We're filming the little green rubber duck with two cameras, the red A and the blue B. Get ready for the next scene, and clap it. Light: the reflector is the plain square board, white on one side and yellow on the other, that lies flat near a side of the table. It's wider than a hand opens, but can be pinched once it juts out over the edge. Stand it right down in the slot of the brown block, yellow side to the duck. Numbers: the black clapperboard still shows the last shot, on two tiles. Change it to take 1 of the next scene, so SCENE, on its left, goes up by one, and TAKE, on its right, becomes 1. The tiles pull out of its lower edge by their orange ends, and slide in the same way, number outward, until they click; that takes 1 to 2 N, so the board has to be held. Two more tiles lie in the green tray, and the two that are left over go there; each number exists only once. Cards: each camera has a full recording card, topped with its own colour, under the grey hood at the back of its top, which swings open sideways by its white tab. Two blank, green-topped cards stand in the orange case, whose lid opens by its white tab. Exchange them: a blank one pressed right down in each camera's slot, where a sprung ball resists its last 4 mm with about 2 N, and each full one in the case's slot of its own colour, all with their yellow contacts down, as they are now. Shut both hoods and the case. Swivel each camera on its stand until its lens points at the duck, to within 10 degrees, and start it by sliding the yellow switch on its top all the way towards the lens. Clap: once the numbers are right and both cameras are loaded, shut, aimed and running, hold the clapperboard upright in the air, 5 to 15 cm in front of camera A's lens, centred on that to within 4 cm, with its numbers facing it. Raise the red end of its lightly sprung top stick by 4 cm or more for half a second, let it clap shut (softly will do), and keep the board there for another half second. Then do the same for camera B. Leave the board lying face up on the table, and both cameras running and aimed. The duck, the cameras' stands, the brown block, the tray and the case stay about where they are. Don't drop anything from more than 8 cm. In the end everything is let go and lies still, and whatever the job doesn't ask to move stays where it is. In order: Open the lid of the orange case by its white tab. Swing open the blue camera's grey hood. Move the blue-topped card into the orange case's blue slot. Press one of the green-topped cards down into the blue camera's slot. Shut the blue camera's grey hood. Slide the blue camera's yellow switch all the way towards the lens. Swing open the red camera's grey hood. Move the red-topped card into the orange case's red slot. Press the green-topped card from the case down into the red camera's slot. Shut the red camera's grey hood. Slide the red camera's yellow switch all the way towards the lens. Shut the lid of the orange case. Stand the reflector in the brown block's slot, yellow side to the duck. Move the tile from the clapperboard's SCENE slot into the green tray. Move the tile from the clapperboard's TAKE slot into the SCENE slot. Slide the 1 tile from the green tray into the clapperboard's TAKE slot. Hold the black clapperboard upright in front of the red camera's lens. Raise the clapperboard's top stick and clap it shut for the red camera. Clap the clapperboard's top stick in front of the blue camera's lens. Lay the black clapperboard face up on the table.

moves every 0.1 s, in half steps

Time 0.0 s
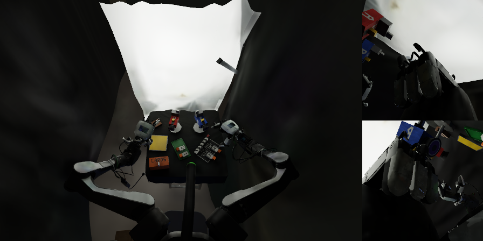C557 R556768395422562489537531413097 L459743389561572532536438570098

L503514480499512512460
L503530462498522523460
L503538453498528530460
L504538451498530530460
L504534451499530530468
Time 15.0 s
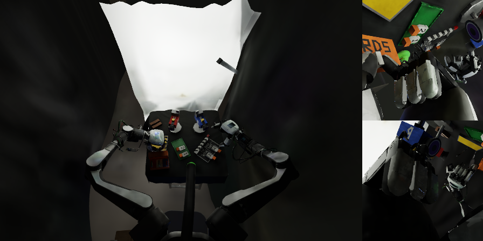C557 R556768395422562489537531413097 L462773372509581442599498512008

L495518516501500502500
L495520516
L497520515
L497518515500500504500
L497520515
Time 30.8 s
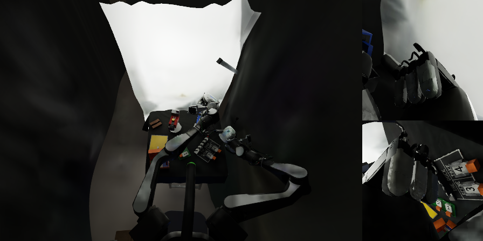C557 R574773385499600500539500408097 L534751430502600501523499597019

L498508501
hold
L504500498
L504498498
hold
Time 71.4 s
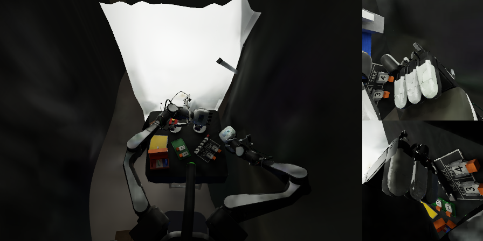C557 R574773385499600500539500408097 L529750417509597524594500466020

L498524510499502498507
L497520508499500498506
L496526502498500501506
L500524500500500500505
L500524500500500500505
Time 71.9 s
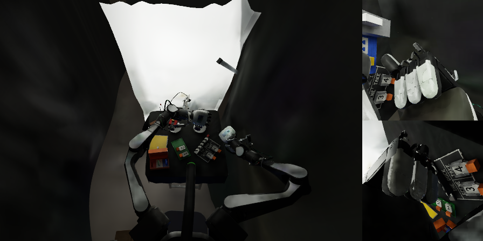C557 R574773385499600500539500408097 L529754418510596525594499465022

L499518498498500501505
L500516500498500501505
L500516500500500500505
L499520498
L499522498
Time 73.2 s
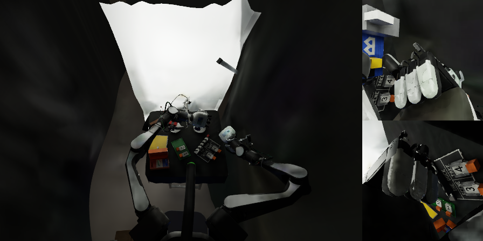C557 R574773385499600500539500408097 L529758418510597524594499465022

hold
L500500500500500500487
L500500500500500500487
L500500500500500500492
hold
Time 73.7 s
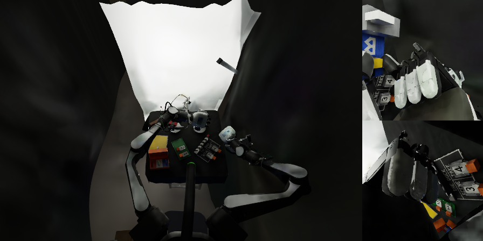C557 R574773385499600500539500408097 L529759418510597524594499465016

hold
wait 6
L498502492500496500500
L495502487501492502500
L496502488
L497502486500496500500
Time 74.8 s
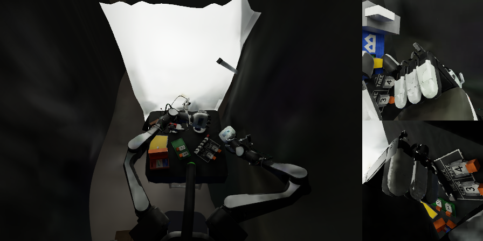C557 R574773385499600500539500408097 L529759417509596525595500469016

L495500485500494500500
L496502484498494501500
L498502483498494501500
L498500483500494500500
L498502483500496500500
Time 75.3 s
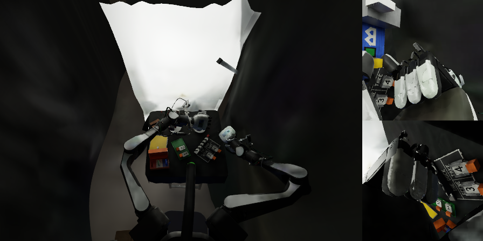C557 R574773385499600500539500408097 L529759414507596526597500474016

L497502490
L498502496
L500502496
L499502494
L499502494
L500502496
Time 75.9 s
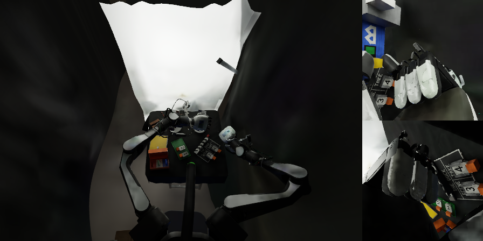C557 R574773385499600500539500408097 L529759414507596527597500475016

L500502496
L500502496
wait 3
L501500497497500499518
L501500497497500499518
L500500500500500500513
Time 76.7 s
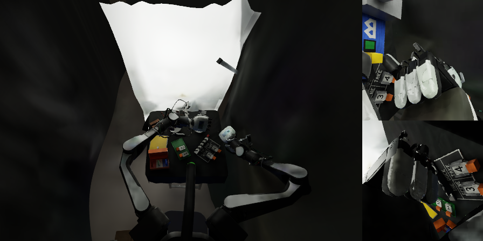C557 R574773385499600500539500408097 L529759412507597524596499473021

L498496510504496500509
L498494510504496500507
L499496507502498499506
L498496505500500500505
L499498503500500500505
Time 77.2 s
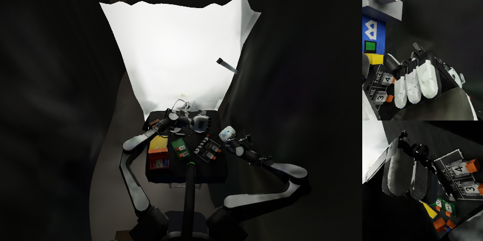C557 R574773385499600500539500408097 L529760412507597525597500474025

L499472503502500499505
L501446502500500500505
L494432505502490495500
L485436510503482492500
L471466513499472489500
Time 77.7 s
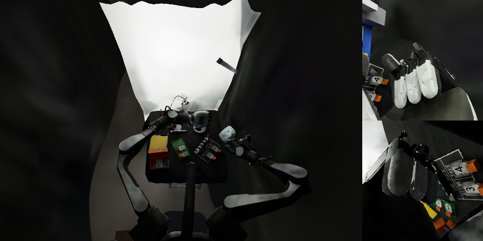C557 R574773385499600500539500408097 L527748413509596525598496482025

L462484517500466487500
L457496517497460486500
L458500515494460488500
L460498514495460489500
L460496514495460489500
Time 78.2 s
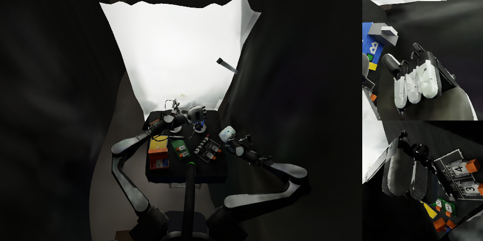C557 R574773385499600500539500408097 L518746418511596526598485514025

L462498513493460490500
L463498515491460491500
L463498515492460493500
L464496514492460493500
L464494514492460493500
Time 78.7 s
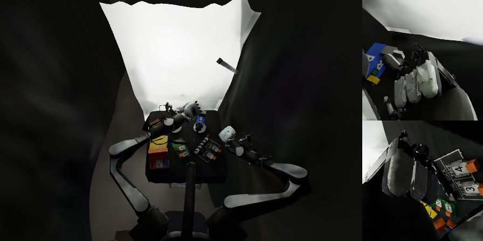C557 R574773385499600500539500408097 L509746421508597523586482547025

L466494513490460494500
L469492514489460496500
L472492512488460495500
L479494511488462495500
L478494514487462497500
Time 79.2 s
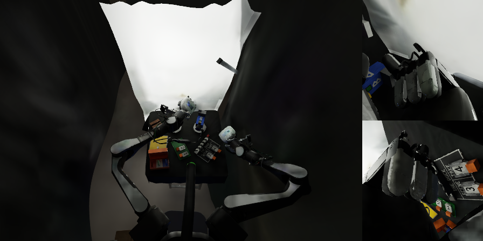C557 R574773385499600500539500408097 L501745424504599516565485574025

L474494515486460498500
L478494514487462497500
L490494507492476497500
L494496505493480499500
L492496506491478500500
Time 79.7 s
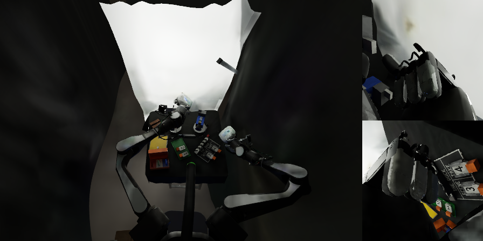C557 R574773385499600500539500408097 L495744427502600508544492589025

L490494507491476500500
L496494506495486498500
L498496505495486498500
L494496505493482499500
L490496507493478499500
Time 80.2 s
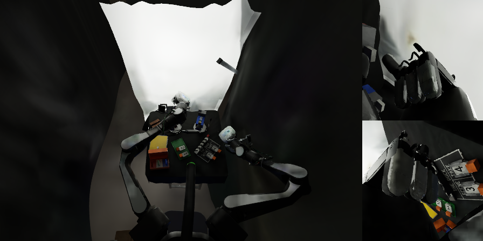C557 R574773385499600500539500408097 L492744428501600503529497596025

L495494507496482500500
L500496504497492499500
L505498502
L504498500
L504498500
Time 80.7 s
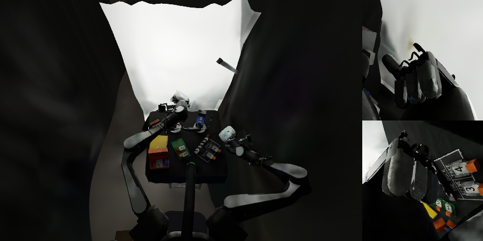C557 R574773385499600500539500408097 L491744428501600501523499597025

L503496501
L503496501
hold
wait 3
L506512504
L510522506499500503500
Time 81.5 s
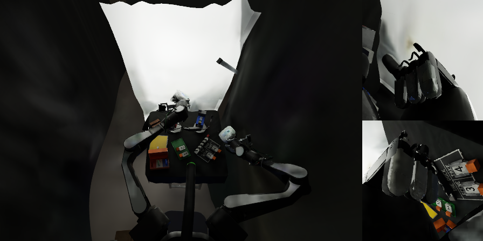C557 R574773385499600500539500408097 L492744429502600501523499597025

L510526506
L508524503
L503520501
L500518500
L500518500
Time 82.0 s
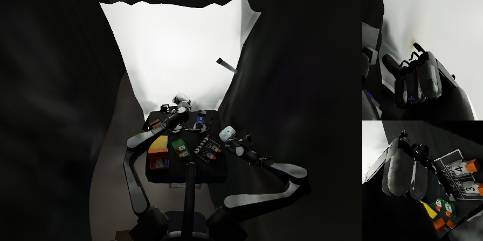C557 R574773385499600500539500408097 L494747430501600500523499597025

L497520499
L500520500
L500516500
L500510500
hold
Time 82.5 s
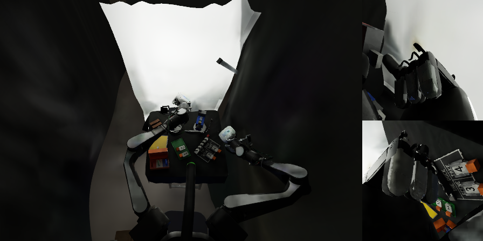C557 R574773385499600500539500408097 L494751430501600500523500597026

hold
hold
hold
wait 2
L500500500500500500480
L500500500500500500480
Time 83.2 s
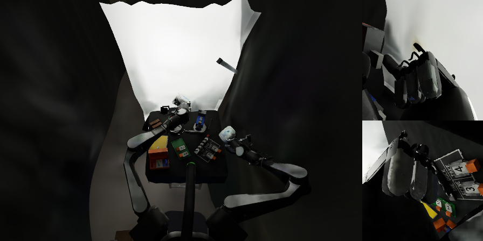C557 R574773385499600500539500408097 L494751430501600500524500597017

L500500500500500500487
hold
hold
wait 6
L495498503500484500500
L489496505500468500500
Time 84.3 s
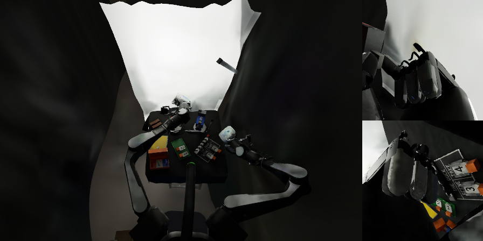C557 R574773385499600500539500408097 L493751430501600500517500598008

L489496505501460502500
L489498505501458502500
L487498505499458503500
L487498505499458503500
L488498504500458500500
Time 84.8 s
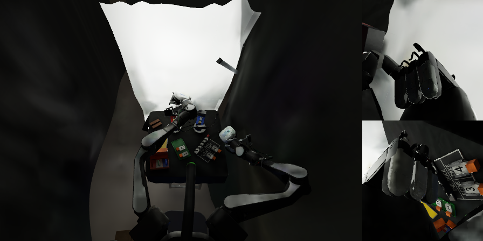C557 R574773385499600500539500408097 L491751431501600500484500599008

L489498501500458500500
L479490495500468500500
L470480489500480500500
L453480483498488501500
L438480480498492501500
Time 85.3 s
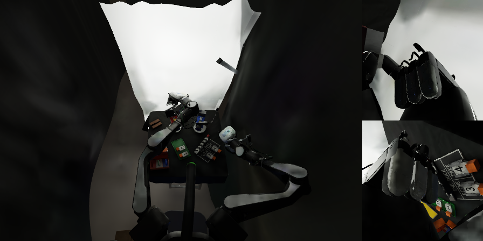C557 R574773385499600500539500408097 L487749430502600501468500595008

L428486478499492503500
L420494475497492504500
L420504475496492506500
L427512479496492506500
L435518479496490505500
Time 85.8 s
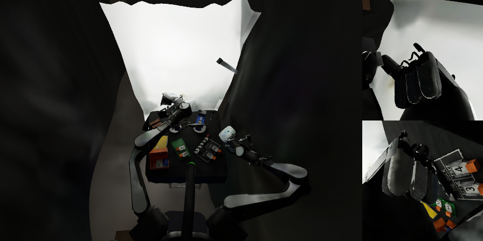C557 R574773385499600500539500408097 L478747428503600504469497595008

L450516481496492505500
L457520482494492505500
L462522483494494505500
L470522486496494502500
L480512492
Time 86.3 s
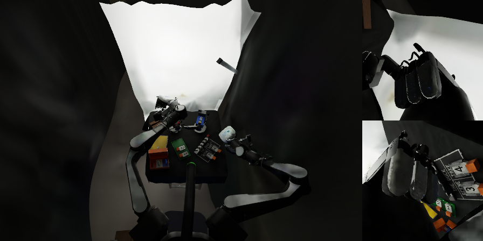C557 R574773385499600500539500408097 L470751425500600501465499594008

L487512493
L485512492
L486512494
L491508496
L495504496
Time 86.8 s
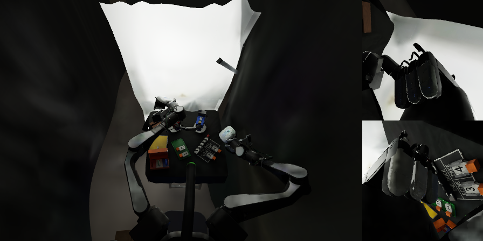C557 R574773385499600500539500408097 L468752424500600502464498593008

L496504497
L496504497
L496504497
L496504497
L498502496
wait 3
L500502500498500501519
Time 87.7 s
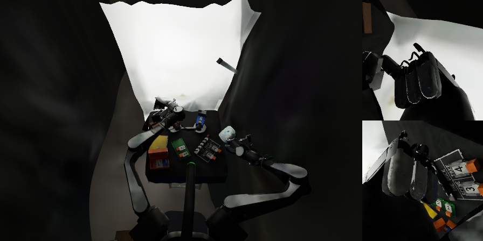C557 R574773385499600500539500408097 L468752424500600501464499593009

L500500500500500500519
L502500499500500500514
L501498502500502500510
L502498504500502500507
L504498503502502499506
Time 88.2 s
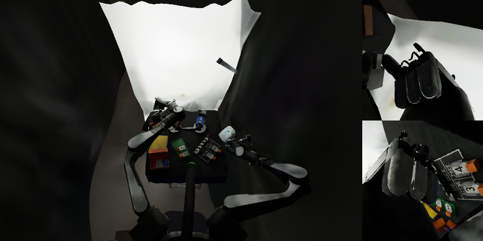C557 R574773385499600500539500408097 L467753424499600500464499593018

L503498501502500499505
L501498502500500500505
L501470502500500500505
L503444501500500500505
L530450511502500499505
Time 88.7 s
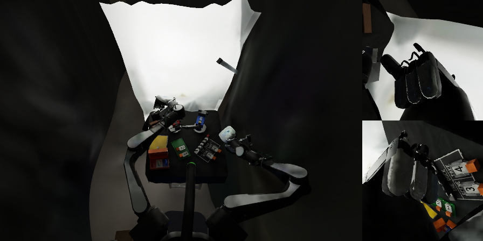C557 R574773385499600500539500408097 L468747424500600500465500594019

L554470522502498499505
L568488524500500500505
L553496511499502498505
L536510509500502500505
L524522508
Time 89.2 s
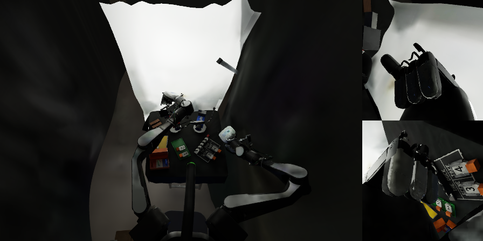C557 R574773385499600500539500408097 L479746428501600501466500594019

L520524508
L518524504
L520518503
L515514503
L511512504
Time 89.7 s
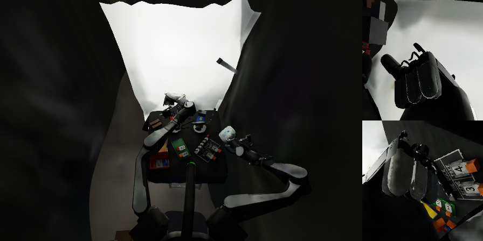C557 R574773385499600500539500408097 L483750430501600501465500594019

L510512502
L510512502
L510512502
L507508501
L502504499
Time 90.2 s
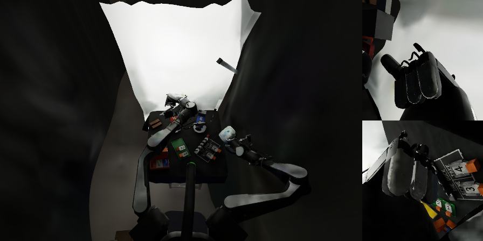C557 R574773385499600500539500408097 L485752431501600501465500594019

hold
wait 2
L494512496498500501496
L493520495
L491524496
L492516497
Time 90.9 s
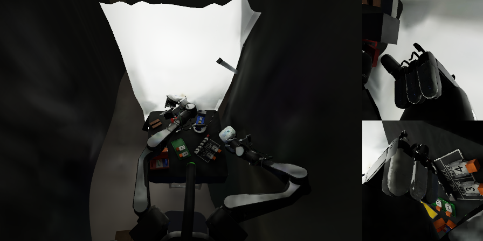C557 R574773385499600500539500408097 L484755430500600500465500594019

L496512500
L498512501
L498516501
L497516499
L497512499
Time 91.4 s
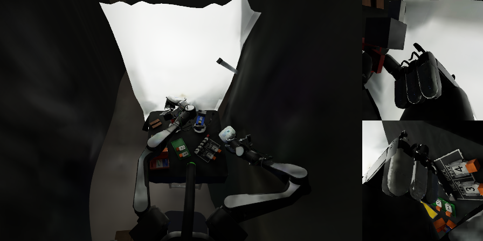C557 R574773385499600500539500408097 L484759430501600500465501594019

L500506500
hold
hold
hold
L500500500501500502483
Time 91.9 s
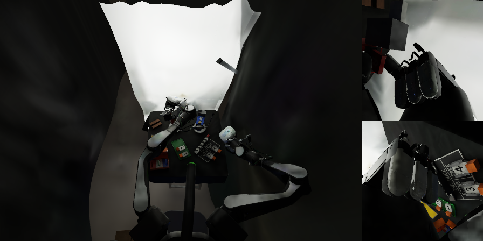C557 R574773385499600500539500408097 L484759430501600500465500594016

L500500500501500502483
L500500500500500500491
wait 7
L500482500
L500464500
L501448497502510499498
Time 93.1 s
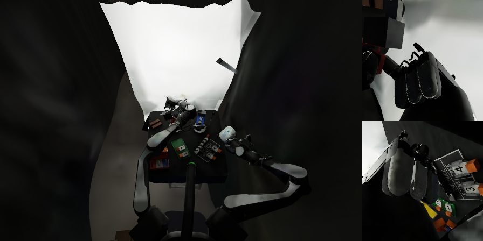C557 R574773385499600500539500408097 L484756430500600500467500594006

L501438497503518496498
L496448497502528495498
L492462497503534492498
L488468495504538491498
L486464489504538491498
